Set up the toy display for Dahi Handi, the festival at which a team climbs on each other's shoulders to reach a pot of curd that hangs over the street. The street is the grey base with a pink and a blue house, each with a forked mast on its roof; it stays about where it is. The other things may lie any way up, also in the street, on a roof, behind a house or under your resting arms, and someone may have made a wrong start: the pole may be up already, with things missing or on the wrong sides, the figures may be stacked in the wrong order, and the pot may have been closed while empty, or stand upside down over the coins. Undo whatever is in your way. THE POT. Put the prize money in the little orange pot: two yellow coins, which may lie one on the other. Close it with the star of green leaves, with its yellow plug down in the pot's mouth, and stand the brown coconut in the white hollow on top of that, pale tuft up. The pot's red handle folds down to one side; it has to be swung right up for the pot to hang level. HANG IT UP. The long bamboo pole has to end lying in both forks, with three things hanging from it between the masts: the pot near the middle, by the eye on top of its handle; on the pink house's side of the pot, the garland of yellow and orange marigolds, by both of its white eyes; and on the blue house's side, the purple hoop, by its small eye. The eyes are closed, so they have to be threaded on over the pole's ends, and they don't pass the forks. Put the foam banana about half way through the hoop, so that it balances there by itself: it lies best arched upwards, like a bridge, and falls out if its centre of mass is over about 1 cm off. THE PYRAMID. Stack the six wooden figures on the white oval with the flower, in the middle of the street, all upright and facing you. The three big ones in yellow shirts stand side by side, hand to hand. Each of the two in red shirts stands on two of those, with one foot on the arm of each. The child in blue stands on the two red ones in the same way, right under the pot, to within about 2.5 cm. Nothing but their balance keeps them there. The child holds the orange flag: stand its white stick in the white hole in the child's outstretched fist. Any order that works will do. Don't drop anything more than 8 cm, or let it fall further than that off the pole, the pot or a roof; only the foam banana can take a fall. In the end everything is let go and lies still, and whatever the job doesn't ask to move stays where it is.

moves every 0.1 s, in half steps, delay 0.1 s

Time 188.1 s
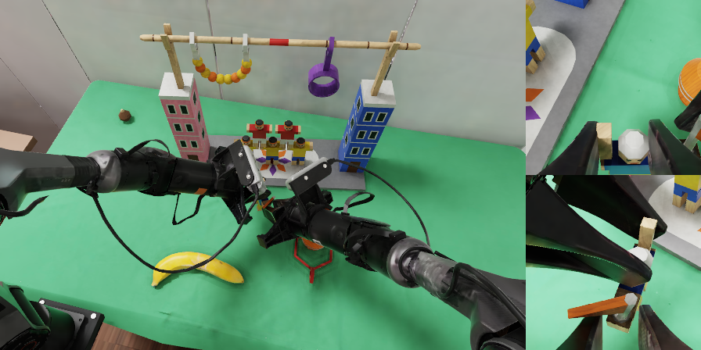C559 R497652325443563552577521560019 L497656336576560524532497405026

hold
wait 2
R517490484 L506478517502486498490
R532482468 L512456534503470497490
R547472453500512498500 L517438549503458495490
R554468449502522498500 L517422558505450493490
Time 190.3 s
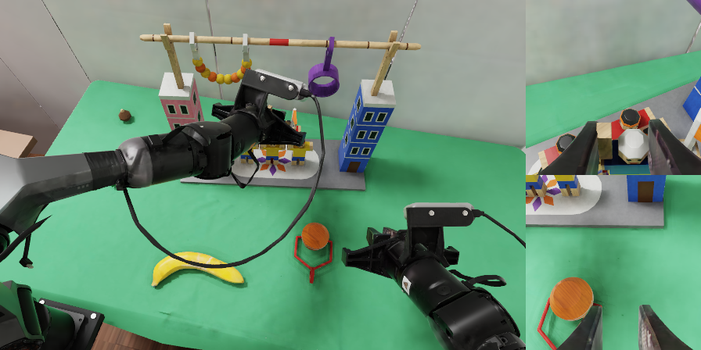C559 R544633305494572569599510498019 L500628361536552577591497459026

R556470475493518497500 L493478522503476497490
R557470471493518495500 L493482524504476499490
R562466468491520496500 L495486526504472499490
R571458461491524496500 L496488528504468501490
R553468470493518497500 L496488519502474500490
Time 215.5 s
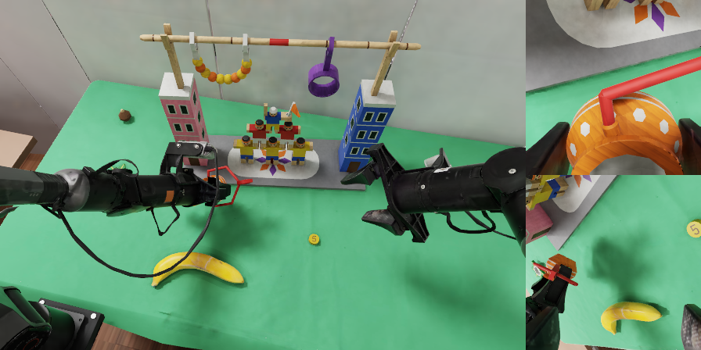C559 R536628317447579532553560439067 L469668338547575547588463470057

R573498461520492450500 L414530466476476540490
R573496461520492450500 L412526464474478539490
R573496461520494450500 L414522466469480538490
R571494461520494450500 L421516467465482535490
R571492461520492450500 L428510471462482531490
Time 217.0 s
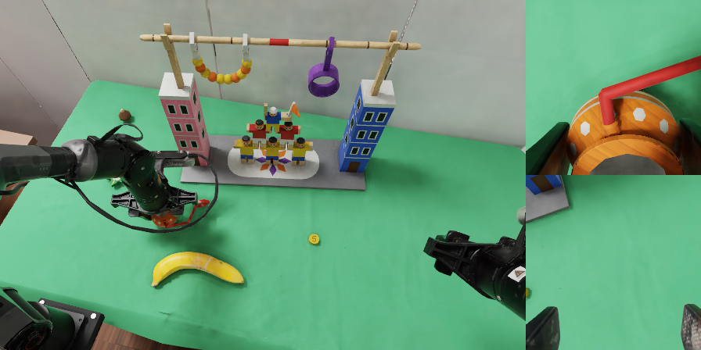C559 R567620292511582556593511464067 L441676326498600506600502501057

R525492494508496480500 L490512494
R518494500507498484500 L492510494
R515496503506498488500 L493514495
R512498506505500493500 L490518494
R508498508505500495500 L490522494
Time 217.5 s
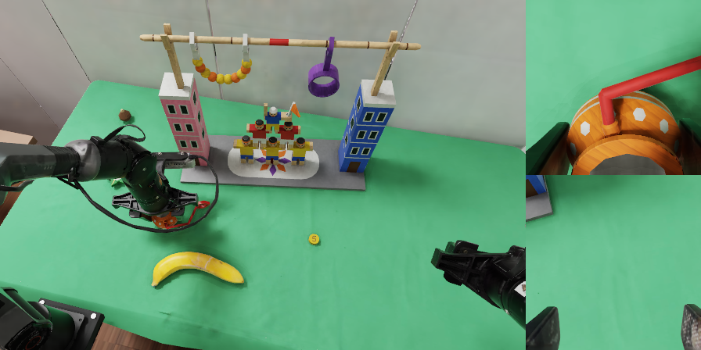C559 R570619291516580557594505466067 L441678326498600506600502501057

R506498509 L490518494
R506500509 L490514494
R508500506 L490508494
R505500503 L490506492
L490506492
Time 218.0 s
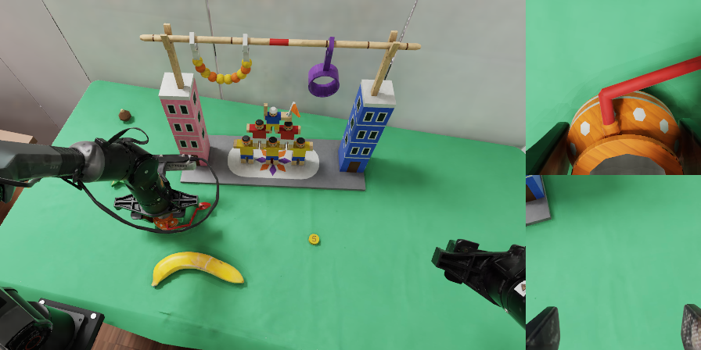C559 R570619292518579559594505466067 L441679326498600506600502501057

L490506492
L492504494
L495502497
hold
hold
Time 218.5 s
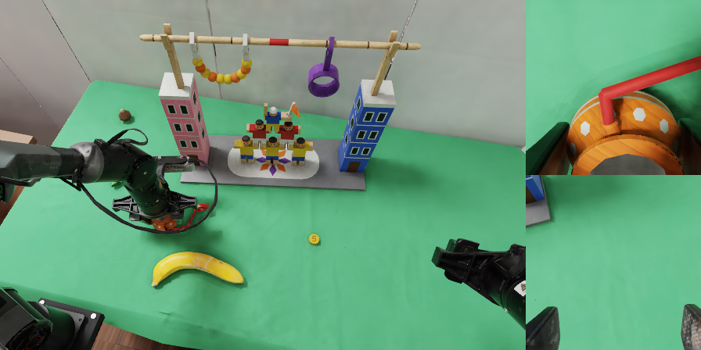C559 R570619292518579559594505466067 L440680326497600505600503501057

hold
hold
L500500498500500500515
L500500498500500500515
L500500498500500500513
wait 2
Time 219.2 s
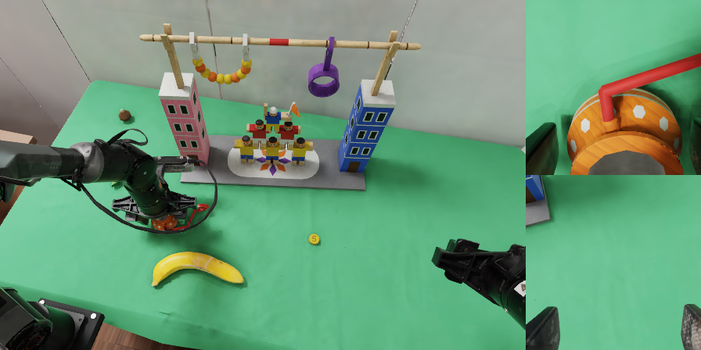C559 R570619292518579559594504466067 L440680325497600504600503501071

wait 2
L500480502
L500460502
L502442502
L502434502
L500432502
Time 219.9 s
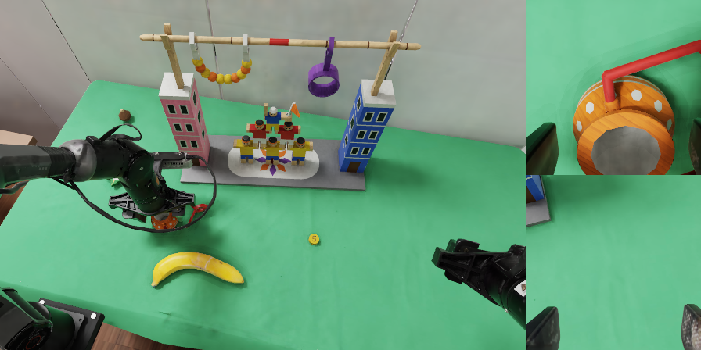C559 R570619292518579559594504466067 L440673326498600505600502501071

L500434500
L531450499500510502495
L559464499503522503495
L567476499503524503500
L571488498503520503494
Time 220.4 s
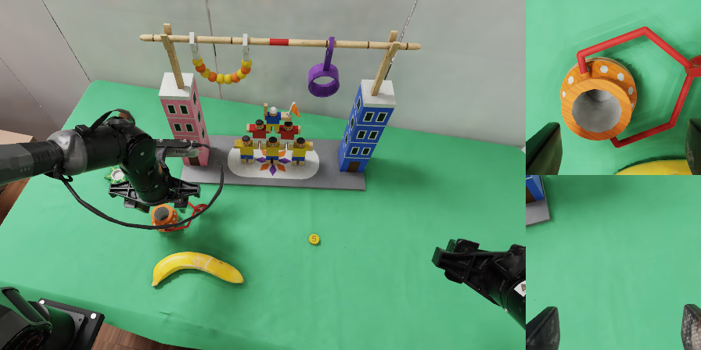C559 R570619292518579559594504466067 L447664326498600506600502493067

L575496497503518503494
L581498496503516503500
L563498498503512503500
L563500496503512503494
L569502497503512503494
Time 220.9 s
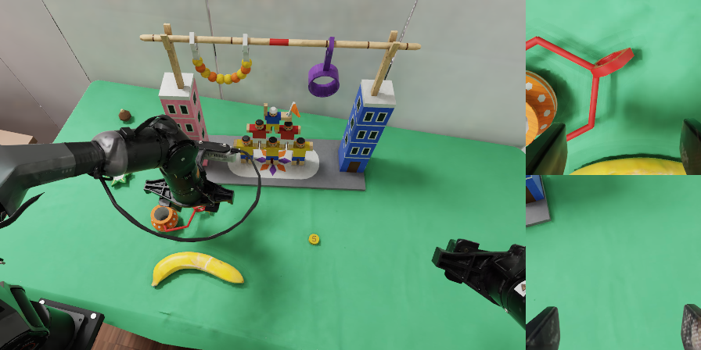C559 R570619292518579559594504466067 L462664325499600507599503483058

L581502494504514501500
L565500496504510501500
L564500494504510501494
L570500492504510501494
L582502490506514501500
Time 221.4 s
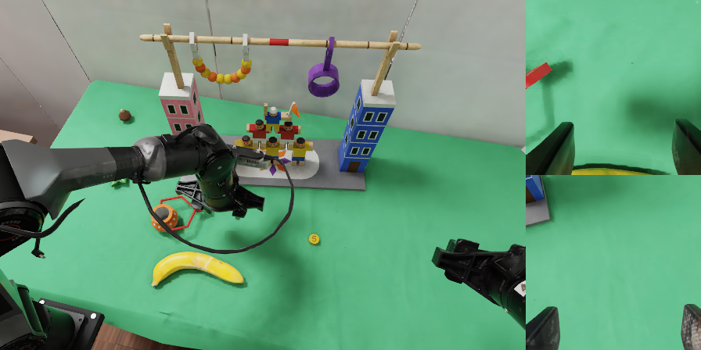C559 R570619292518579559594504466067 L477666324500600509597502475050

L562500492506510501500
L562502492506510501500
L568502491506510501500
L581504488508514500500
L563502490506510501500
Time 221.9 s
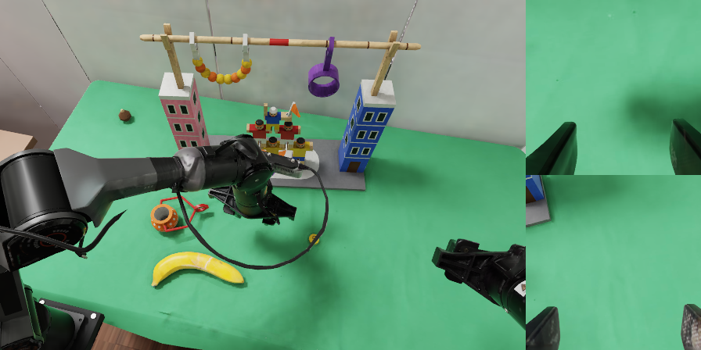C559 R570619292518579559594504466067 L492667322502599512594502467050

L563502488506510501500
L569502489508510500500
L577504487510512500500
L563502488508510500500
L553502488506510499500
